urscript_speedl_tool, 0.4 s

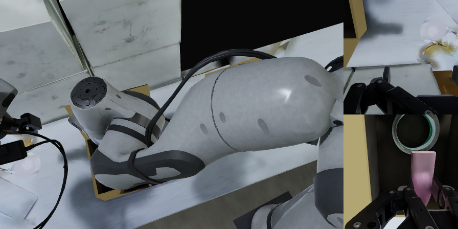R -149 809 266, 0 100 -1, 31 -1 -95, 30. L -386 702 272, -5 99 16, -96 0 -29, 87. Camera 951, 0 90 43, 100 0 0

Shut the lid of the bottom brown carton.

speedl(in_tool([0.064, -0.005, -0.027, 0.00, 0.00, 0.21]), a=5) # right
rq_move(254) # right
speedl(in_tool([0.000, 0.000, 0.000, 0.00, 0.00, 0.00]), a=5) # left
rq_move(0) # left
